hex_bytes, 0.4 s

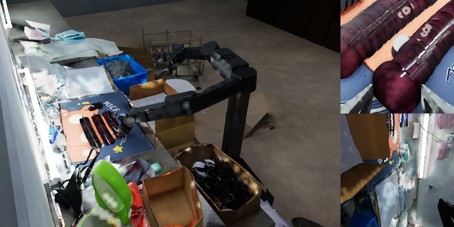R -81 879 1801, -87 37 -34, -35 -93 -12, 99. L -278 1081 1402, -49 83 25, 26 -13 96, 57. Camera 1116, 0 56 83, 100 0 0

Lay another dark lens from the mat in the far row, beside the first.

8008008008008008000058088058017EC801800773
